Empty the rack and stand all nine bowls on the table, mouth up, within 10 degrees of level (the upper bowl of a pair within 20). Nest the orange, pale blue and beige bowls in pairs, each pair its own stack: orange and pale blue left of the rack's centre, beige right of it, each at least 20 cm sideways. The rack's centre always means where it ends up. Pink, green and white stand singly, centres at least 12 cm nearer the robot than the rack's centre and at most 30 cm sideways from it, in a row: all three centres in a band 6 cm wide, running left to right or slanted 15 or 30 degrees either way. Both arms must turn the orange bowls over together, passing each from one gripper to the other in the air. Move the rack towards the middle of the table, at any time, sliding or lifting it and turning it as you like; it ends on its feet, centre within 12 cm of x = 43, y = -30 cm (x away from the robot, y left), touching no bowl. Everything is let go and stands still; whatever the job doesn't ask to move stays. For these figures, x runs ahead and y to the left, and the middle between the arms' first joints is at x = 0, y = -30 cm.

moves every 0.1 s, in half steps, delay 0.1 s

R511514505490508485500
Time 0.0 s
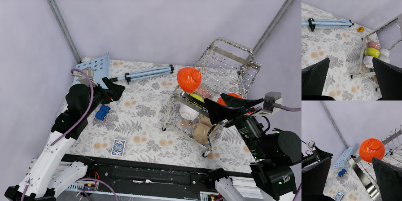C559 R553612324457477588579537548086 L465654361540521589579442478087

R521528513479514471500
R534530514470520454494
R545526512467524443494
R560524507464526435490
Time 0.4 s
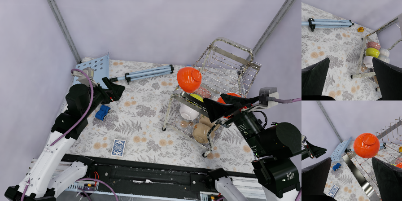C559 R554615327459492591585532541083 L465654361540521589579442478087

R568530503462528431494
R577534500461526429491
R581538498459526426495
R583536496461522429500
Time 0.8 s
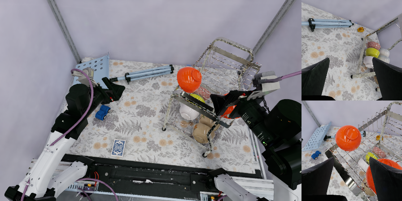C559 R561615330471518594595511528073 L465654361540521589579442478087

R581532494462520431500
R575530493469516442500
R567526496472514450500
R555518493480510463500
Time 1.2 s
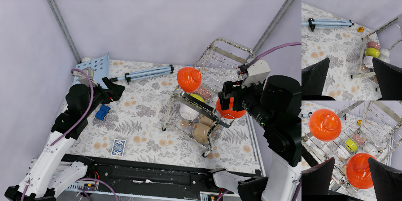C559 R569620335487542590597487520071 L465654361540521589579442478087

R543506495489506474500
R525500495498504486500
R513492496503502494500
R505484495508502499500
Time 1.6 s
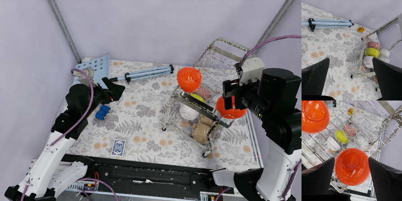C559 R573623336495550586596478519071 L465654361540521589579442478087

R507484495508502499500
R505484493508502499500
R507484493508502499500
R507484493508502499500
R509484495508502499500
R507484493508502499500
R505484495508502499500
R505484495508502499500
R507484493508502499500
R507484493508502499500
R507484493508502499500
R505484495508502499500
R506494503506500499500 L498494482488504484494
R507502511506498499500 L496488465478508469494
R508514515504498499500 L484482450464508453485
R506514515504498499500 L478466437459508440489
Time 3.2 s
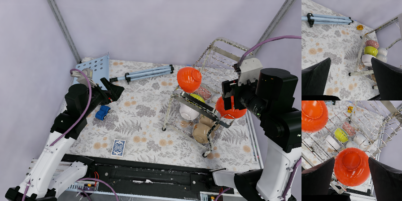C559 R574625337496553585596477519071 L464655360542525587575436483080

R504512515504498499500 L479452429456508432481
R502510514506498499500 L483452423455508428488
R504514513504498499500 L490456420451510425481
R507514511502498498500 L492458420449510423488
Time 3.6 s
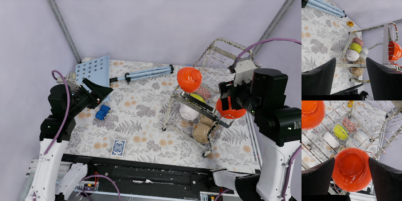C559 R575632339496557582595477520071 L457651353546528584552415500059

R505502505504500500500 L496458421451510423488
R504492499506502501500 L498456421453508424500
R501488494506502501460 L504454424457508426500
R503488494506502501460 L503452428459508426500
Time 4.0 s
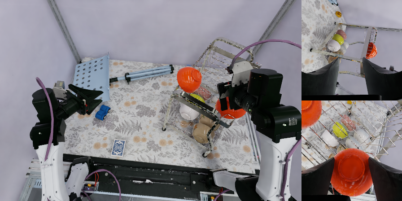C559 R575634340497558581595477520066 L452647345552529580519404522046

R501478488504500500460 L506454438466506433500
R502468482502502500460 L505460446471506442500
R500450484506500499460 L509468457479506455500
R500436488512500501460 L510470465488506466500
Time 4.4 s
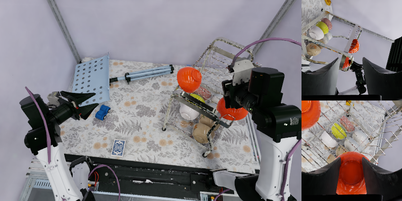C559 R576632341498558582595476519045 L449642339556525579490408537046

R497438490514500502490 L508482481495506479500
R497444490516500502490 L505494493499506490500
R497462494512500501490 L504498497500506496500
R499472496512500503490 L502498496500506496500
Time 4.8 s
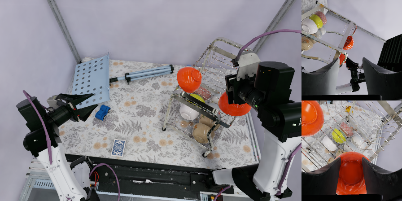C559 R575625341497553584595475519045 L449641338558523578482410540046

R500478496510502503490 L504498497500506496500
R500478496510502503490 L505498495500506496500
R500478496510500503490 L505498495
R500478496510502503490 L505498495
R500478496510502503490 L505498495
R499478496510500503490 L505498495
R500478496510502503490 L505498495
R500478496510502503490 L505498495
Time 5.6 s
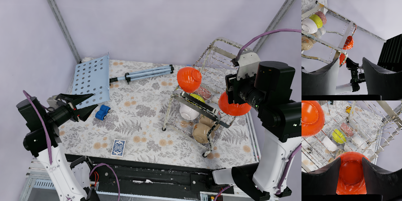C559 R575624341497553585595475519045 L449641337559523578482410540046

R500478496510500503490 L505498495
R500478496510502503490 L502500496
R500478496510500503490
R500478496510500503490
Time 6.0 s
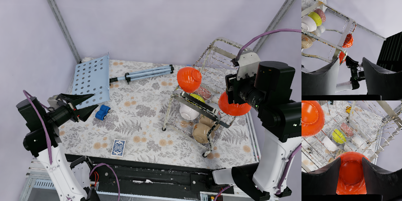C559 R575624341497553585595475519045 L450640337560521577482410539046

R500478496510502503490
R499478496510500503490
R499478496510500503490
R500478496510502503490
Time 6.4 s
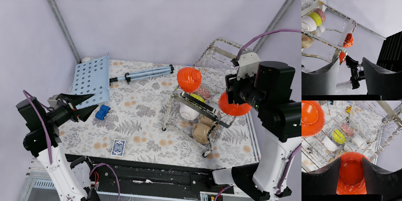C559 R575624341497553585595475519045 L450640337561521577482410539046

R488456513524504515490
R476434527539506527490
R455412537551506545490
R439394537557506558490
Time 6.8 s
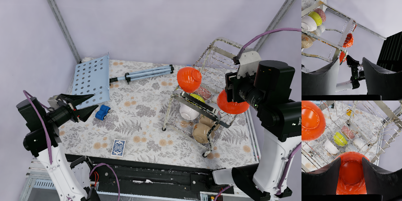C559 R573623343496550587596480517045 L450640337561521577482410539046

R412372527556500571490
R393360519552496581490
R374372508537490587490
R365386501525486592490
